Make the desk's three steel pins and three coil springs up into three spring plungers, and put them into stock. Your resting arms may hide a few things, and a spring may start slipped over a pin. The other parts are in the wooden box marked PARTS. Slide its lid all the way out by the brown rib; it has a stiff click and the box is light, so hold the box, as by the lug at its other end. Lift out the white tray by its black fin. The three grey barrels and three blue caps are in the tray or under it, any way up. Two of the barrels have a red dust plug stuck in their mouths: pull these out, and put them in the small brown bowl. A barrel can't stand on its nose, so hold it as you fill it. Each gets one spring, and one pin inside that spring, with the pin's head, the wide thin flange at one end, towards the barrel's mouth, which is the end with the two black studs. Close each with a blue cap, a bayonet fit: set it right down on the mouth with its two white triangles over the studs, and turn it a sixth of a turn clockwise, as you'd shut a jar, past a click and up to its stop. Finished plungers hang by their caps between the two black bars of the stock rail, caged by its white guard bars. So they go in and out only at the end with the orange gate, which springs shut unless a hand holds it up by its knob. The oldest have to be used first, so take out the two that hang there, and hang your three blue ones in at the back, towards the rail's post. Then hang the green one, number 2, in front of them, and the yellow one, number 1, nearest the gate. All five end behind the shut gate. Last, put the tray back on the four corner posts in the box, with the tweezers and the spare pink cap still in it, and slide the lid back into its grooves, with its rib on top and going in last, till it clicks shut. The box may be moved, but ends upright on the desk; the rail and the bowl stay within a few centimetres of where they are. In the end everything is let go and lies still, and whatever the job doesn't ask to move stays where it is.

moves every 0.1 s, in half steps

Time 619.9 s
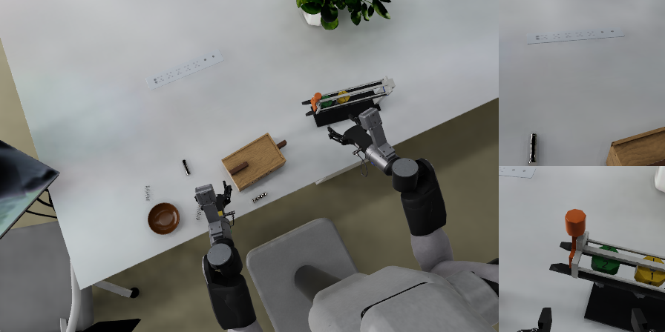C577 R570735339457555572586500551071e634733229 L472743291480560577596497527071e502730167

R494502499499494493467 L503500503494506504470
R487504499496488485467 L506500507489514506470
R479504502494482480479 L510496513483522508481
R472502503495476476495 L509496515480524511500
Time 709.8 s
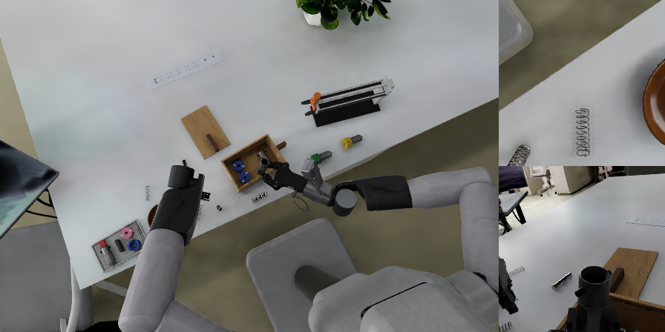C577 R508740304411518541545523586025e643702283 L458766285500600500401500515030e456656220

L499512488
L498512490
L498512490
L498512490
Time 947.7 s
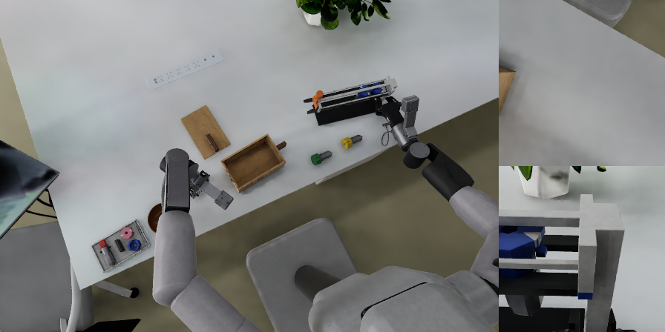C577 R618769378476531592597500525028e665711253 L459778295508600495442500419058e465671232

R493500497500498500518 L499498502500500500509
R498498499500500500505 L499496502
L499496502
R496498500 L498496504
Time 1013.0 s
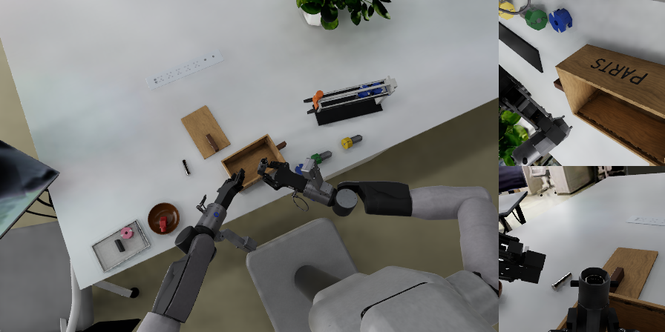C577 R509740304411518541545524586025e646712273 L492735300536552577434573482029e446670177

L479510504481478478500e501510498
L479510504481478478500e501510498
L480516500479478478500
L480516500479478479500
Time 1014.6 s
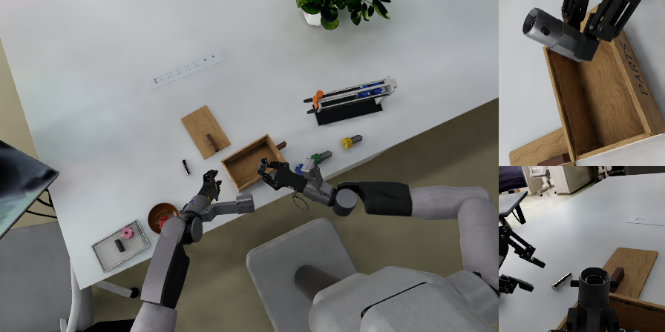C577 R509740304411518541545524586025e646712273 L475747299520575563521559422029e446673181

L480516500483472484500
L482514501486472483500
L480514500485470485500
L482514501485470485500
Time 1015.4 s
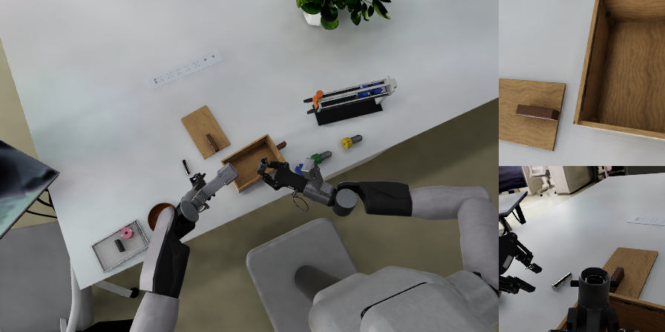C577 R509740304411518541545524586025e646712273 L467754299511585552567532433029e447678186

L481514503488468488500
L480512504490468489500
L481514503489466486500
L479514502488466488500
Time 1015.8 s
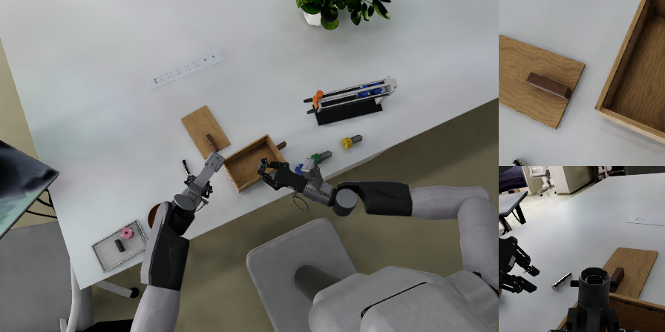C577 R509740304411518541545524586025e646712273 L462757299507588546584520450029e448681189

L481514503489466491500
L483514503491466490500
L484514502491466490500
L482516501491464491500
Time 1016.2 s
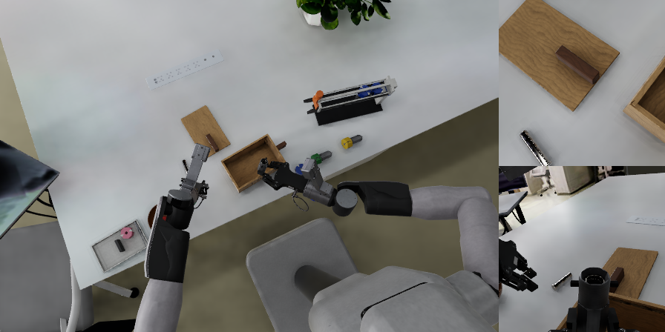C577 R509740304411518541545524586025e646712273 L459760298502591541594512469029e450684192

L483514503491464491500
L484516502493464490500
L483516503493464490500
L485518500493464492500e515522520
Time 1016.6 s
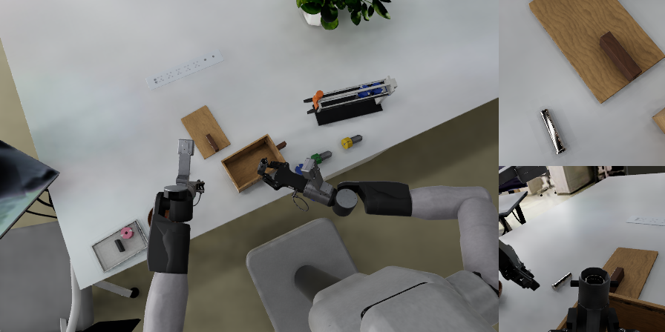C577 R509740304411518541545524586025e646712273 L454763298497594534600504499029e454693196

L488514503494468493500e511514520
L483510503495474496500
L488506503497476497500
L491510500497478497500
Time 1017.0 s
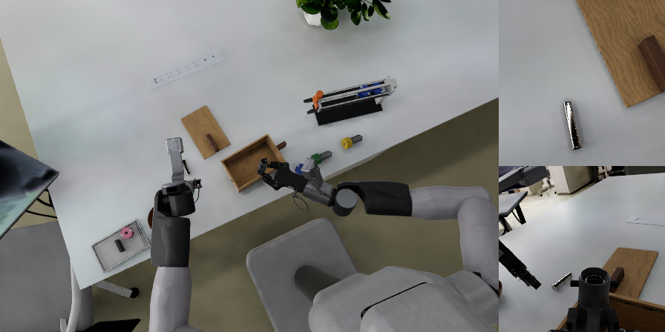C577 R509740304411518541545524586025e646712273 L450765298493595530598502519029e456696199

L493510501497480497500e498490514
L490510502497478497500e493480516
L482502501497484501500
L492498503500492500500
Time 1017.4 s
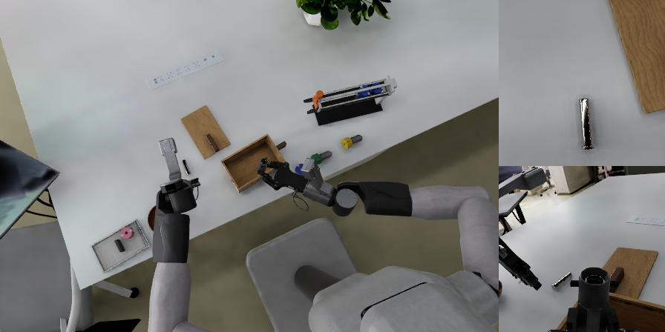C577 R509740304411518541545524586025e646712273 L449767298491596527595500531029e456695201

L502498505
L500498504
hold
L501496503
L501496503
L501496503
L501498503
L500498504
L500496504
L501496503
L501496503
L501496503
L501498503
L499498502
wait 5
L494506524493498497500
L486514546486496496500
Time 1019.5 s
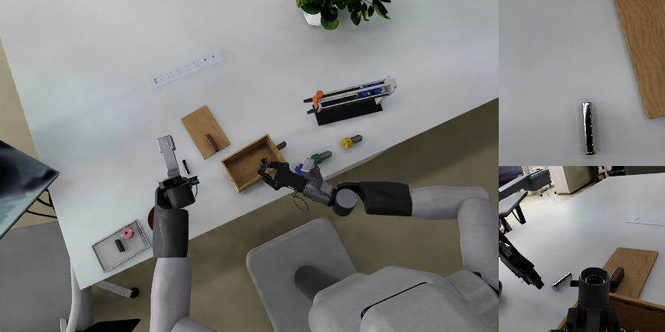C577 R509740304411518541545524586025e646712273 L448768299492597525595500532029e457695204

L487516558486496496500
L490518548489496495500e529466587
L492516538491494496500e527460576
L484510530491496500500
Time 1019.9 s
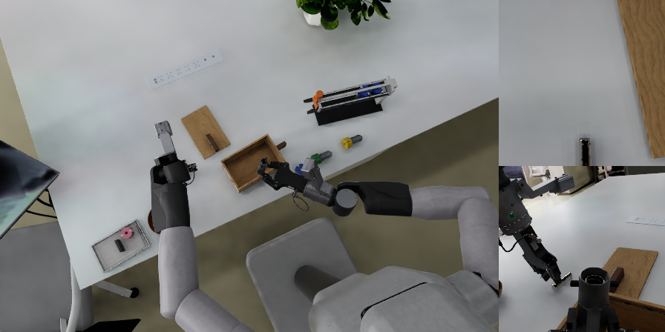C577 R509740304411518541545524586025e646712273 L446773310495599516594499535029e464690222

L492504518
L498508505
L497516501
L499518502e506484516
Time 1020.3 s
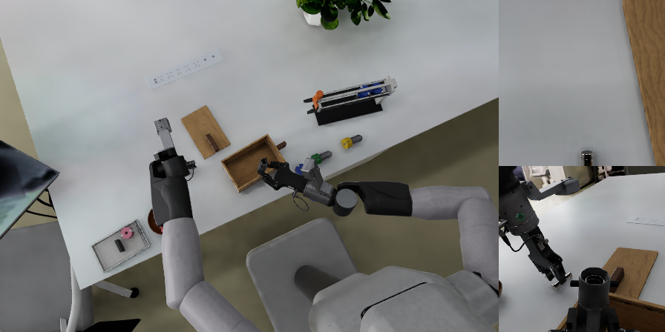C577 R509740304411518541545524586025e646712273 L445775311496599515593499536029e467688227

L501512503e504482515
L492508499
L500510500
L502514501
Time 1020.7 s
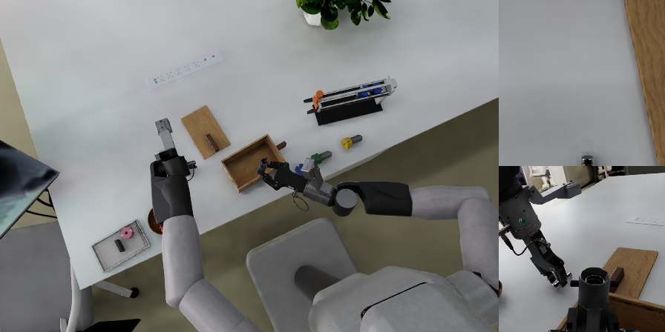C577 R509740304411518541545524586025e646712273 L445777312495599515593500536029e467686228

L503514499e508494512
L502510496497500501471
L496500498497500503471
L499498502500500500484
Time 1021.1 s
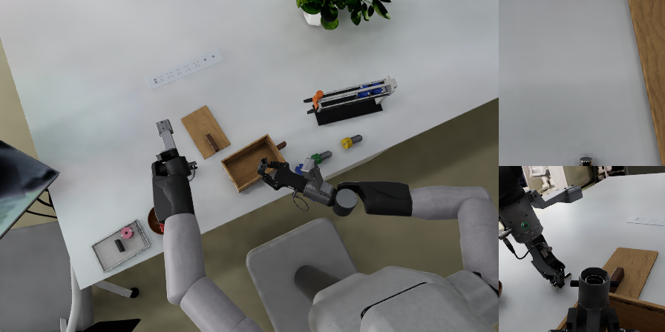C577 R509740304411518541545524586025e646712273 L445779311495599514593500536011e468686229

L501498503500500500491
L500498500500500500491
L500498500500500500491
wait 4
L499476502
L499452502
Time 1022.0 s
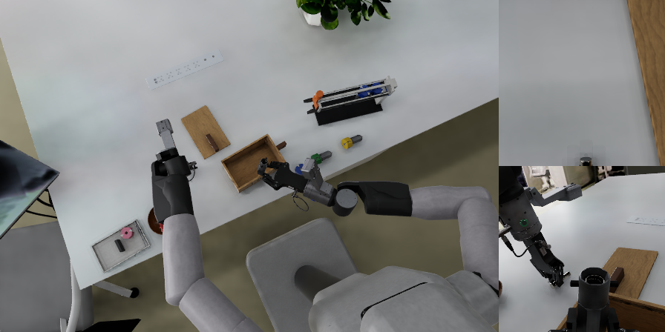C577 R509740304411518541545524586025e646712273 L445776311495599513593500536011e466684228

L515428505504510500491
L534416502504520500491
L556422503506530501491e462454468
L566434505509536500491e467450472
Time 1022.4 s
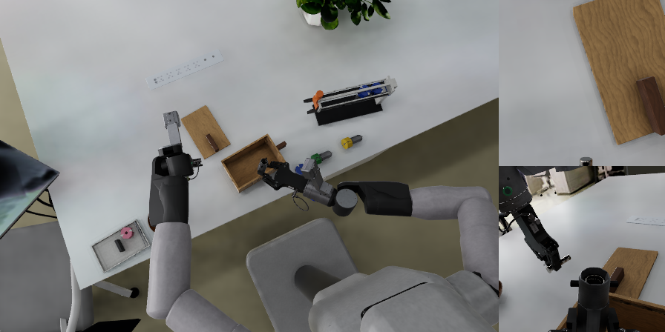C577 R509740304411518541545524586025e646712273 L454761311498598517598499521011e459678222

L566442499508540501491
L564442498509538504491
L569442498509538504491
L571444499510538502491e484452486
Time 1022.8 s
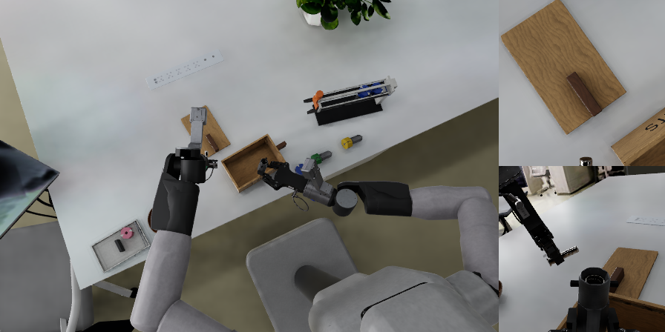C577 R509740304411518541545524586025e646712273 L468749311502597524600500493011e455671218

L566446499510536502491e487444490
L554446498510536507491
L551452499510538507491
L551458499511538505491
